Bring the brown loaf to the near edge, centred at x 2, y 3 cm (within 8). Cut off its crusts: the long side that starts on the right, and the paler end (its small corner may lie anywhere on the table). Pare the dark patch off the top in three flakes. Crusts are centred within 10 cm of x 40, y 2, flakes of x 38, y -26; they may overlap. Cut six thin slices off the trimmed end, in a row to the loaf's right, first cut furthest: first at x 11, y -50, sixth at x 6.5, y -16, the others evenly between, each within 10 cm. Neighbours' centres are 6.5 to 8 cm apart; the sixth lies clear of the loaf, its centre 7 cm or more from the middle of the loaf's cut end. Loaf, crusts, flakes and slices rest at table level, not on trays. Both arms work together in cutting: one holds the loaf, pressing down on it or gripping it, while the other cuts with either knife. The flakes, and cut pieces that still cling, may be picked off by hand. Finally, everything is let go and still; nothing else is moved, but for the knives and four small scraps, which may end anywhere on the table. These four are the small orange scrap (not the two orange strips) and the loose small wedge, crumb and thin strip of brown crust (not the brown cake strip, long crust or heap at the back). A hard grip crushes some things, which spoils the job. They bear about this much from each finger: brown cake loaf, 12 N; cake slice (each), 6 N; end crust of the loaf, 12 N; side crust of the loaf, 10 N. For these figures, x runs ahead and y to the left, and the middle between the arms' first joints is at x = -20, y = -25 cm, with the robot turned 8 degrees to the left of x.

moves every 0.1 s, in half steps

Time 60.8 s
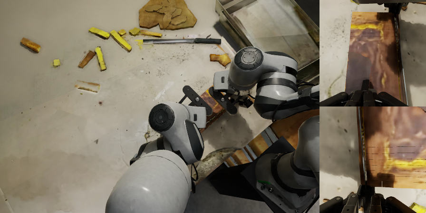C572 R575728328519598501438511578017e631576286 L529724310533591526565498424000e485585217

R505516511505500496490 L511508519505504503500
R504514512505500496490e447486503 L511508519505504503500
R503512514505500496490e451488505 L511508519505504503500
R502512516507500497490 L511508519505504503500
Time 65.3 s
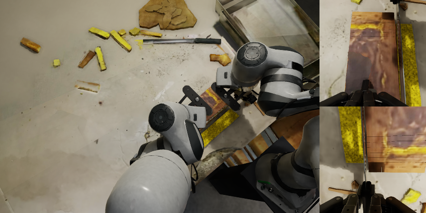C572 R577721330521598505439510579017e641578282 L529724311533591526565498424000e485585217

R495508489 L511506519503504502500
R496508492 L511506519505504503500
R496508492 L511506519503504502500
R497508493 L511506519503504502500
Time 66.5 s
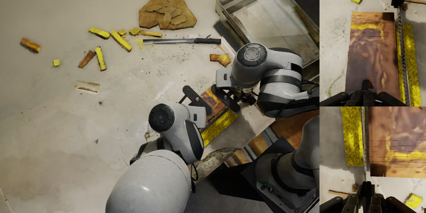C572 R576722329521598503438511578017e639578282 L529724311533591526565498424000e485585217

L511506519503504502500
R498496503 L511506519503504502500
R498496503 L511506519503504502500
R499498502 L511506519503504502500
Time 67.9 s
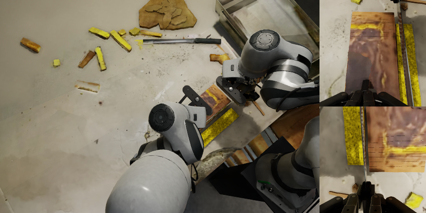C572 R577721330512599494440512579017e645580280 L529724311533591526565498424000e485585217

R486506493495502511490e544532513 L511506519503504502500
R483502493496500509490e543530512 L511506519503504502500
R483500493499500509490 L511506519503504502500
R483498496499500509490 L511506519503504502500
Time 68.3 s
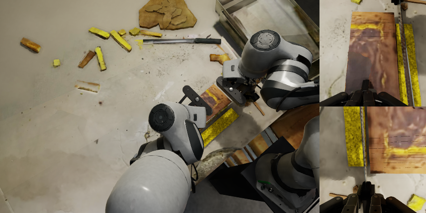C572 R577722330511599493440512579017e645580281 L529724311533591526565498424000e485585217

R485498497499500509490 L511506519503504502500
R485498497499500509490 L511506519503504502500
R487496498499500509490 L511506519503504502500
R487496498500500507490 L511506519503504502500
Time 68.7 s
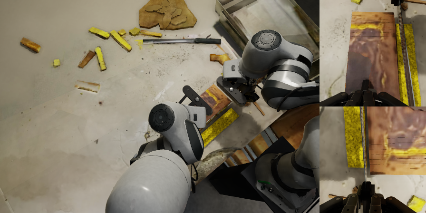C572 R577722329510599493440512579017e647581281 L529724311533591526565498424000e485585217

R488494499 L511506519503504502500
R490496501 L511506519503504502500
R492496502 L511506519503504502500
R496498502 L511506519503504502500
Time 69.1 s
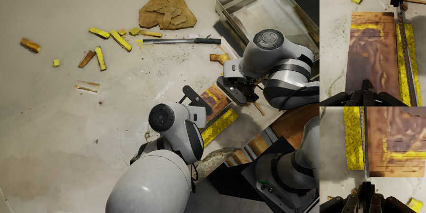C572 R575721329507599492439511578017e651584282 L529724311533591526565498424000e485585217

L511506519503504502500
L512506518503504502500
L511506519503504502500
R501506503 L512506518503504502500
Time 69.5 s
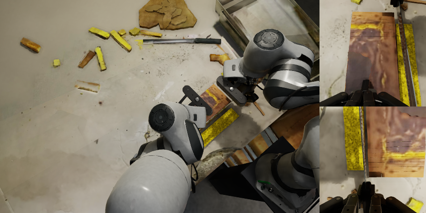C572 R575721329507599492439511579017e651585282 L529724311533591526565498424000e485585217

R500514500502500497490 L512506518503504502500
R500522500 L512508518503504502500
R501528498 L512506518503504502500
R504530501 L511506519503504502500
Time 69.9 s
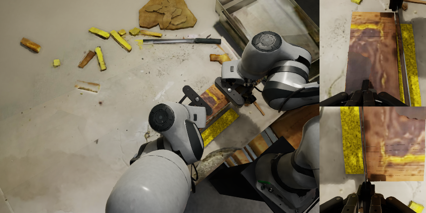C572 R574723328506599492440510580017e651585284 L529724311533591526565498424000e485585217

R509530501502496497490 L511506519503504502500
R512526503503496495490e467486517 L511506519503504502500
R511522505503496495490 L512508518503504502500
R509518504503496495490 L512508518503504502500
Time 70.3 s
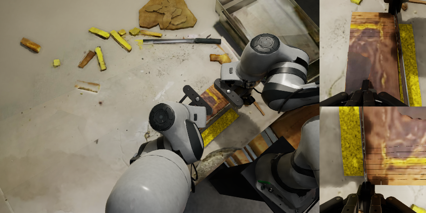C572 R574725328506599492440510579017e651586286 L529724311533591526565498424000e485585217

R507514504503496495490 L510508517
R507512504503496495490 L510508517
R506510506503496495490 L510506517
R504508508503498495490 L510506517
R504508508e477490509 L510506517
R502506508e479490510 L510506517
R501506510 L510506517
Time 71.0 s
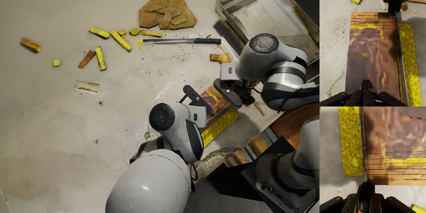C572 R574725328507599492440511579017e650586287 L529724311533591526565498424000e485585217

R501504510 L510506517
R499504512 L510506517
R499504512 L510506517
R498504513 L510506517
R497504515 L512506515
R497504515 L512506515
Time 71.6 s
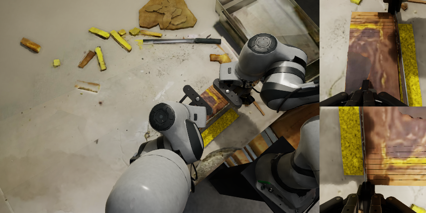C572 R574725328508599492440511579017e650586287 L529724311533591526565498424000e485585217

R496504517e489498512 L512506515
R494506516e491500513 L512506515
R494506516 L512506515
R494504516 L512506515
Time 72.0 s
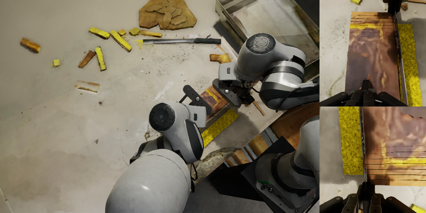C572 R574725328509599492440512579017e650586288 L529724311533591526565498424000e485585217

R494504516 L512506515
R494504516 L512506515
R494504516 L512506515
R494504516 L512506515
R500500500500500500490 L512506515
L512506515
R500498500 L512506515
R501496498 L512506515
L512506515
L512506515
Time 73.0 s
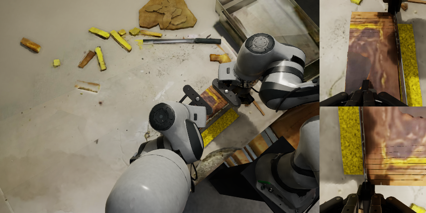C572 R574725328510599492440512579017e650586288 L529724311533591526565498424000e485585217

L512506515
L512506515
L512506515
L512506515
L512506515
L510506514
L510506514
L510506514
R501502496 L511506512
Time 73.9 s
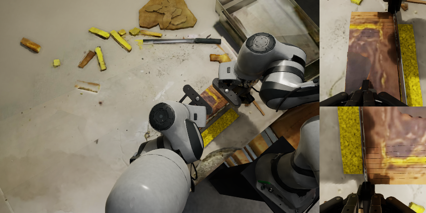C572 R574725329509599492440512579017e650586288 L529724311533591526565498424000e485585218

R501502496 L511506512
R501502496 L511506512
R501502496 L511506512
R501502496 L511506512
R501502496 L511506512
R501502496 L511506512
R501502496 L511506512
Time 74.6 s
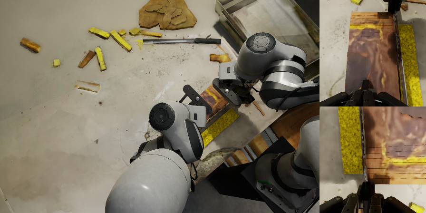C572 R574725329509599492440512579017e650586287 L529724311533591526565498424000e485585218

R501502496 L511506512
R501502496 L511506512
R501502496 L511506512
R501502496 L511506512
R501502496 L511506512
L511506512
L511506512
R516498506501498498490 L506488516
R529494515505496496490 L504470519
R540494522510494492490 L483464537
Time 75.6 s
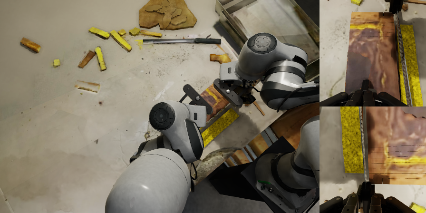C572 R575725328509599492439512578017e650586286 L529723312533591526565498424000e485585218

R550496529514494486490 L460460553
R551508535524492475490 L440460561
R552518537529490467490 L430464561
R543518533528492468490e422458515 L448472545
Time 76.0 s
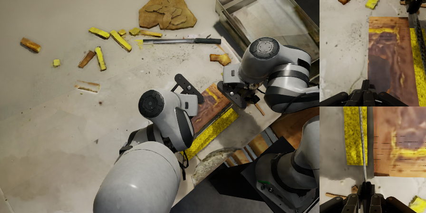C572 R580726329514599498437511577017e650585285 L521719320532591527566499425000e483585218

R538520537528494466490 L471480526
R530522544529494467490 L492488512
R519516551526498472490 L504494505501506503500
R508510556522500478490 L505494503501506503500
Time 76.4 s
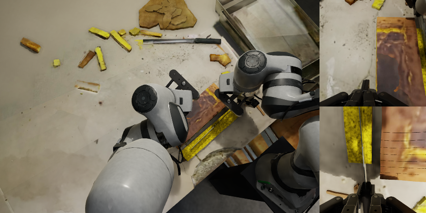C572 R582729329524597504437512577017e643582288 L519718322532591527566499425000e482585218

R505498561520500485490 L505494503501506503500
R506494562518500488490 L505494503
R508496556526500479490 L502494504
R510500550534498470490 L502496501
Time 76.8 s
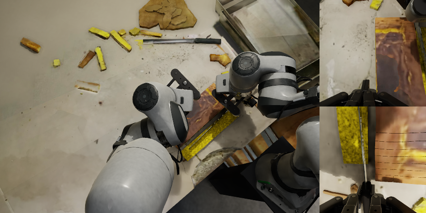C572 R582731330528596506437513577017e637580291 L519718323532591526564500423000e482585218

R510498550533498472490
R510490553529496474490
R518484553525496481490
R525484548522498486490
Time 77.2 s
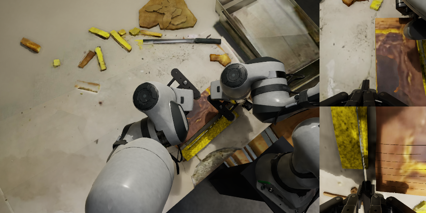C572 R581732329534593511438514577017e629579294 L519717323532591526564500423000e482585218

R531484540518498488490
R532486531513498487490
R533486527512498486490
R533486522510498485490
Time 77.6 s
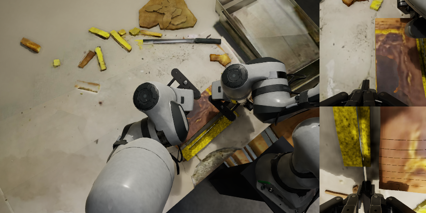C572 R583732329536593511438514577017e629578294 L519717323532591526564500423000e482585218

R534486521508496484490e480490491
R533486520505496482490e481490492
R531486518504496483490
R523486520504498486490
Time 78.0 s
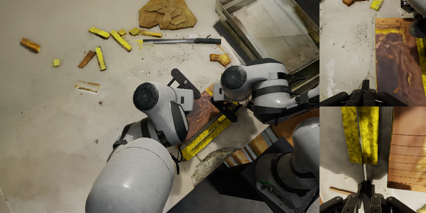C572 R586732328540591511438518577017e629578294 L519717323532591526564500423000e482585218

R517486521505498489490
R513486523507498490490
R510486524507498490490
R510486524506498492490
